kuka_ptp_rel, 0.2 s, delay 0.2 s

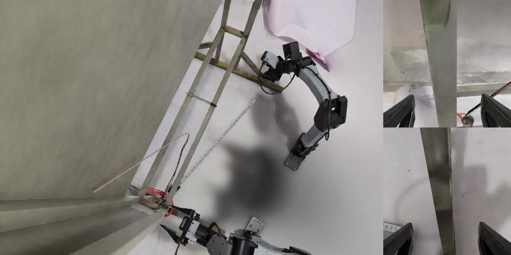R joints -39 101 81 -46 -23 -40, 364 -462 142, 54 6 -84, 11 -99 1, 64. L joints 18 63 76 -17 10 3, 354 333 451, 99 13 -6, 13 -99 -3, 65. Camera 334 236 1385, 13 -20 -97, -83 -56 0

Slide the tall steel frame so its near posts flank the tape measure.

R: PTP_REL {A1 0.37, A2 0.89, A3 -0.34, A4 1.19, A5 0.14, A6 0.43}
R: GRIP(64.2)
L: PTP_REL {A1 -0.37, A2 0.62, A3 -1.27, A4 3.39, A5 -0.55, A6 -0.31}
L: GRIP(64.1)
